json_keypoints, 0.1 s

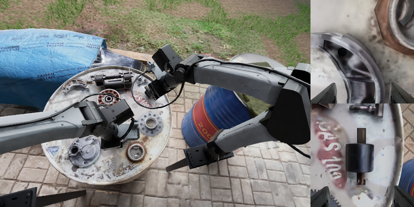R 300 -212 101, 36 16 -92, 41 -91 0, 63. L 139 -11 25, -2 -17 -99, -100 10 0, 55. Camera -30 -51 613, 44 -23 -87, -25 -96 12
{"right": {"points": [256.3, -231.4, 211.0, 282.5, -174.4, 100.7, 316.8, -249.7, 101.0]}, "left": {"points": [141.3, 9.5, 143.0, 102.3, -7.3, 24.7, 176.5, -14.5, 24.7]}}

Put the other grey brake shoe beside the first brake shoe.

{"right": {"points": [256.3, -231.4, 211.0, 282.5, -174.4, 100.7, 316.8, -249.8, 101.0]}, "left": {"points": [142.0, 8.0, 136.4, 102.4, -9.1, 18.3, 177.1, -17.0, 18.3]}}
